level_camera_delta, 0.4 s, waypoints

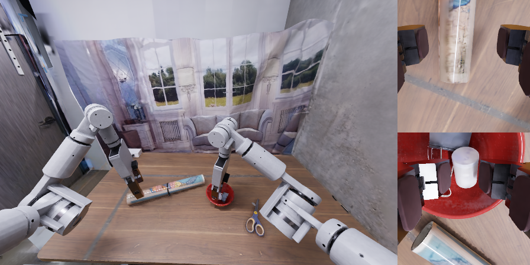R 105 665 521, -4 100 8, -47 5 -88, 44. L -319 609 515, 16 99 6, 35 0 -94, 96. Base. Camera 717, 0 46 89, 100 0 0

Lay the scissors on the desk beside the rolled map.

R522428487513489507556 L500500500500500500501 B500500500
